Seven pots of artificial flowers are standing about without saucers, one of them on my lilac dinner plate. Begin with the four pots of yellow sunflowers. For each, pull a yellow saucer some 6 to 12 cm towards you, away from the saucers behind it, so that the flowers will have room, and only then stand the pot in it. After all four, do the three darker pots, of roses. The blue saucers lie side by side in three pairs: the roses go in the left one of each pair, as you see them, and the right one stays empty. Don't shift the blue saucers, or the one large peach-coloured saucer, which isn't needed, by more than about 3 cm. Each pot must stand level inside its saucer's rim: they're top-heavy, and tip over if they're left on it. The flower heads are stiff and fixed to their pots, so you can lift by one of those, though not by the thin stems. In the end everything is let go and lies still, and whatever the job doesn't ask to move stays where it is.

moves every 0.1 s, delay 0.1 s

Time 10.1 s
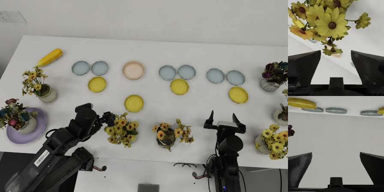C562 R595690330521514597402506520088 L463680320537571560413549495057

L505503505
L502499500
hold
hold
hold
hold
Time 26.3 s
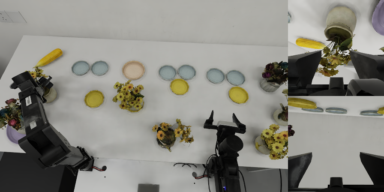C562 R595690330521514597402506520088 L370687359458573554436519425055

L497504504
hold
hold
hold
L501500500500500500460
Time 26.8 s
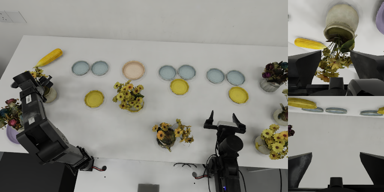C562 R595690330521514597402506520088 L370688360458573554436519425055

L501500500500500500460
L501500500500500500460
L501500500500500500470
L501500500500500500470
L501500500500500500470
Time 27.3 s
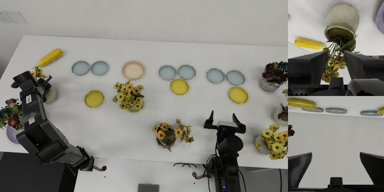C562 R595690330521514597402506520088 L370688360458573554436519425030

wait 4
L500489500
L500478500
L505470501500501501490
L508465504502503502490
L521471503502506502490
L531477502502508501490
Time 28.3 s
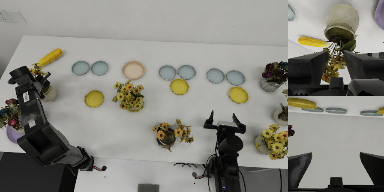C562 R595690330521514597402506520088 L374678359460574554435518426030

L545481502502512501490
L554483501502516501490
L562486500502520501490
L565488500502523501490
L566494499502525501490
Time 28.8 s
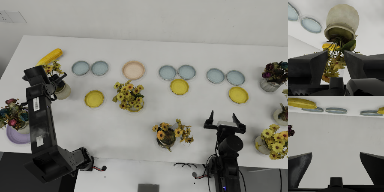C562 R595690330521514597402506520088 L401673357476574562418519446030

L566497497502525501490
L559502496502522501490
L552506497503519501490
L538511499503514501490
L527512502504511501490
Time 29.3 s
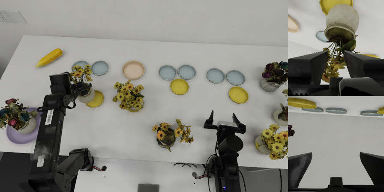C562 R595690330521514597402506520088 L428678352498576565405519476030

L513503505505506501490
L504495506505503501490
L500490507505501501490
L499491506504501501490
L499491506504500500490
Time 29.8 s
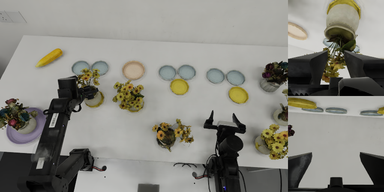C562 R595690330521514597402506520088 L431681351501575566404518481030

L500492506504500500490
L500493505504500500490
L500495503
L500497501
hold
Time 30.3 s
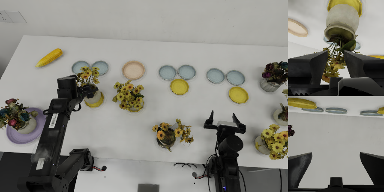C562 R595690330521514597402506520088 L431679353501573568404519481030

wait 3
L501507500
L501514500501500501490
L501519500
L500518500
L499515500
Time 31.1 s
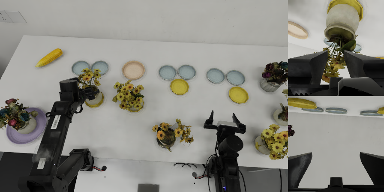C562 R595690330521514597402506520088 L432685353502572569403519482030

L499515500
L499510500
L499505500
L499504499
L499503499
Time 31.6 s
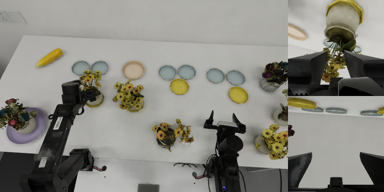C562 R595690330521514597402506520088 L432687353502571570403519483030

L500503499
L500503499
L499503498
L499503499
L499503499
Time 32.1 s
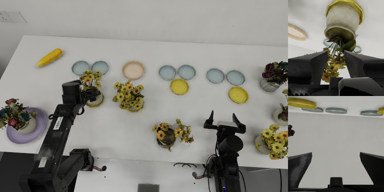C562 R595690330521514597402506520088 L432688353501571570403519482030

L499503499
L499503498
L499502498
L499502498
L499503498499500501526
L500502498499500501526
L500502499499500500522
L502500500500501499505
L502499500
L502499500
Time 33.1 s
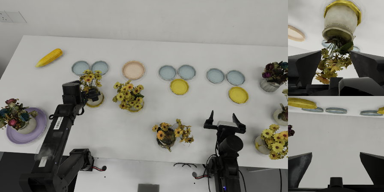C562 R595690330521514597402506520088 L431688353500572569403518481055

hold
L501490491
L501481483
R508487506494503500500 L501473475501500501500
R516473512487505500500 L501473470
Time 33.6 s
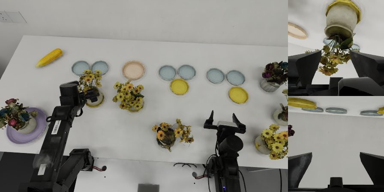C562 R596690330522518596403507521088 L432682348501570571403519482055

R527470522483507501489 L495468473503502506513
R533481528479507501489 L488465478506503510513
R533498530476506502474 L484463484509503513526
R531504529476505503480 L484463488510502514520
R530511528475504505470 L485465490509501512513
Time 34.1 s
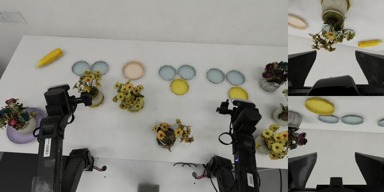C562 R612682342532549581405511531060 L426664338493560580401507486084

R529515528474503505480 L485466490507500511500
R527520527474501506469 L491480494504501506500
R525523525473500507479 L498494498501502503500
R523527523474499507474 L501502500
R522530522474497507484 L501502500
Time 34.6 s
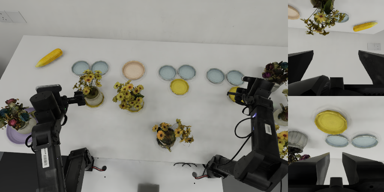C562 R626691355527580553405513529012 L422655336488553584401499486087

R521537522473495508487
R521541523473494508500
R515543516477494507500
R509542509481494506500
R504526503489496504500
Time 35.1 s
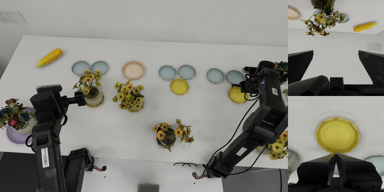C562 R636709365514596523402510518000 L422655336488553584401499487087

R501512499495498502500
R500502499
hold
R499502499
R499503499
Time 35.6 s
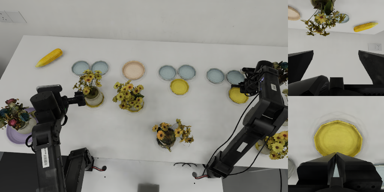C562 R636711365512597520402509516000 L422655336488554584401499487087

R499503499
R499502499
hold
hold
R499512496
R500522492
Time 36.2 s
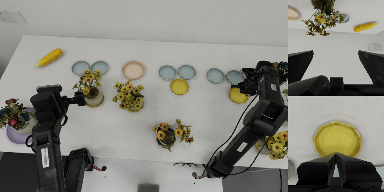C562 R636713364511598518402508516000 L422655336488554584401499487087

R501524490
R502518493
R501508487
R501502480
R501498473
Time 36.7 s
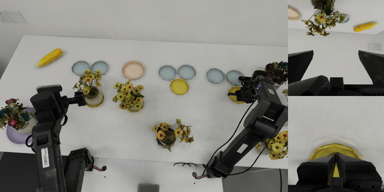C562 R635722356511598518402508516000 L422655336489554584401499487087

R501498470
R500498468
R500498466
R500498464
R500499461
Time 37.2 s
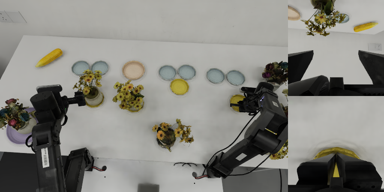C562 R634722339511598518402508517000 L422655336489554584401499487087

R500498477
R501498493
R500498502
R500498502
R500498502
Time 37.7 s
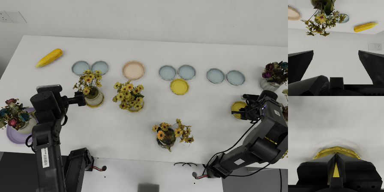C562 R634722333511598518402508516000 L422655336489554584401499487087

R500498502
R500498501
hold
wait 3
R500487503
R500474507
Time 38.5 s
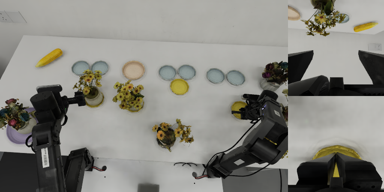C562 R634720334511598519402508516000 L422655336489554584401499487087

R498459503502507499500
R495453496503513498500
R491453487505521497514
R490457483506525496509
R489463479507528496517
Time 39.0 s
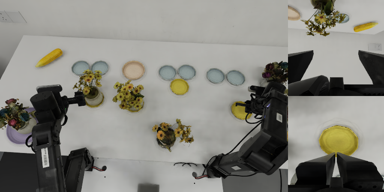C562 R631699333520595525407511535010 L422655336489554584401499487087

R490467478507529496510
R491470477508529495518
R492472476508529495513
R494474474508529494518
R494476473507530494512
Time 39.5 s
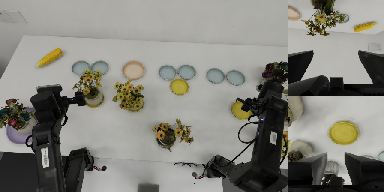C562 R625684324538589526430510570035 L422655336489554584401499487087

R495478471508530494518
R496479468508530493512
R499480465508529493511
R500483464507528493505
R503488463507526493500
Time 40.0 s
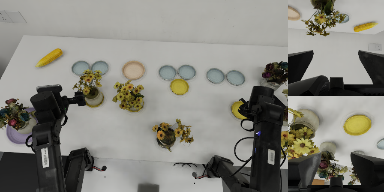C562 R621675311555582518464503593056 L422655336489554584401499487087

R506492461506525493500
R512500468505521493500
R517507475503518494500
R513505486502511495500
R507499494501505496500
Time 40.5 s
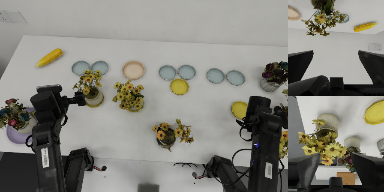C562 R624676298563577507492498600056 L422655336489554584401499487087

R504497497500503497500
R504497498500502497500
R504497497500502497500
R504497497500501497500
R503498498
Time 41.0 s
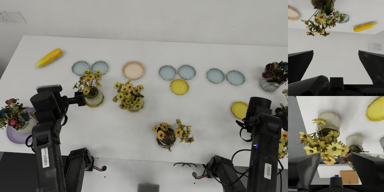C562 R625675298564576507493497600056 L422655336489554584401499487087

R502499499
hold
hold
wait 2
R506507500
R513513501499501500500
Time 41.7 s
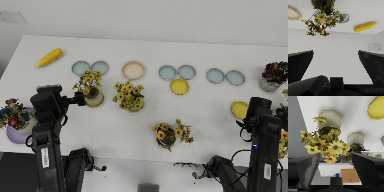C562 R626676297566575505495497600056 L422655336489554584401499487087

R515517504
R514517506
R512516506
R511514506
R507508505
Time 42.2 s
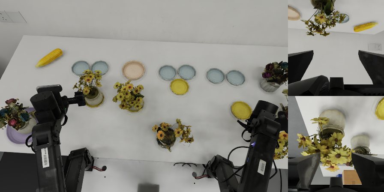C562 R633683297566575503497499600056 L422655336489554584401499487087

R502503505
R499501504
R499501503
R499501503
R498501503
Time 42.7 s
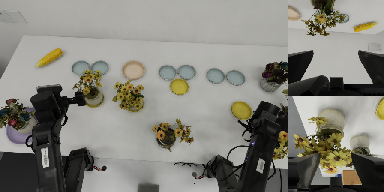C562 R634684298566575504496499600056 L422655336489554584401499487087

R499501502
hold
hold
hold
hold
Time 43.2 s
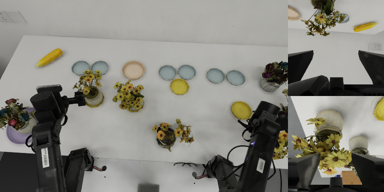C562 R634684298565575505495498600056 L422655336489553584401499487087

R500500499500500500460
R500500500500500500460
R500500500500500500460
R500499499500500500464
R500500499500500500464
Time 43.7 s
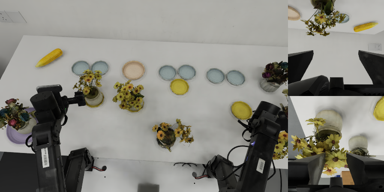C562 R634684298565576505495497600036 L422655336489553584401499487087

R500500499500500500464
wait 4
R500488500
R500477500
R499468503500493499490
R497466507501487498490
R492472513500480498490
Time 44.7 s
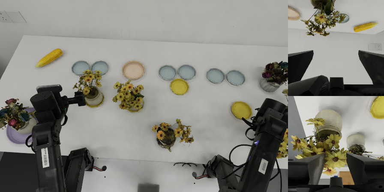C562 R632675300563577510487498599036 L422655336489553584401499487087

R490478518500476498490
R488483522500474498490
R488484525501473498490
R489486529503473498490
R490487531503472498490
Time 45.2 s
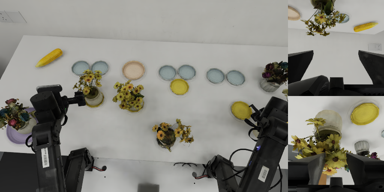C562 R627670309554578532450499586036 L422655336489553584401499487087

R491490532504473498490
R491493533504473498490
R492497534504474498490
R493502535504475498490
R496509531504478498490
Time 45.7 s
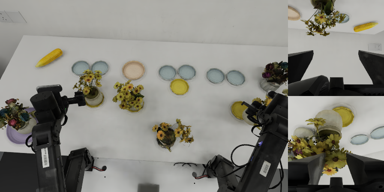C562 R622672322536579550420498560036 L422655336489553584401499487087

R499514526505480498490
R501506518505488498490
R501496512505494497490
R501490509506497497490
R501491508505498498490
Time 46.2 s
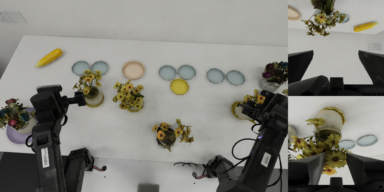C562 R622677327528579555411498546036 L422655336489553584401499487087

R501492507505499499490
R501492507505499499490
R501493506504499499490
R501495504
R500497502
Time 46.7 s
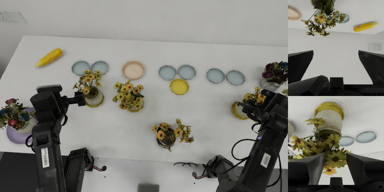C562 R622676329528576558411498545036 L422655336489553584401499487087

hold
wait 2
R500506501
R500513501502500499490
R499517501
R499515501
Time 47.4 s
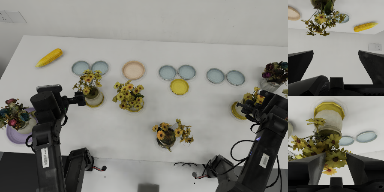C562 R622679329528575560411498545036 L422655336489553584401499487087

R501513501
R501514500
R501509500
R501504500
hold
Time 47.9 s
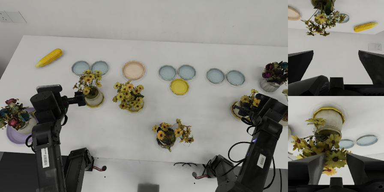C562 R622683329529574560411498545036 L422655336489553584401499487087

R500502499
R500502499
R500502499
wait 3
R500501500500500501522
R500501500500500501522
R499501499499500500519
R498504498
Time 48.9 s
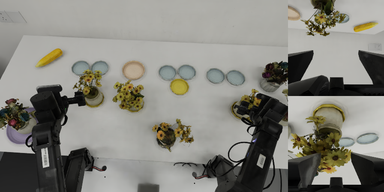C562 R623683330529573562411498545057 L422655336489553584401499487087

R498504497
R499503497
R499502498
R497492492
R494483485
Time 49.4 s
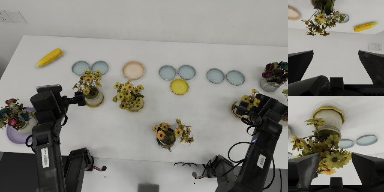C562 R622683329528575560411498545057 L422655336489553584401499487087

R491476479
R488475477499499501500
R481483488499495502500
R475492501498491502500
R467501515497487502500
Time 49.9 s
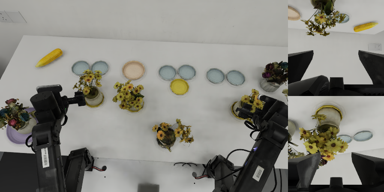C562 R615673323525575562409498540057 L422655336489553584401499487087

R465504522497485501500
R460511531495482501492
R457514538495479500492
R455518543493479500481
R455520544492479500485
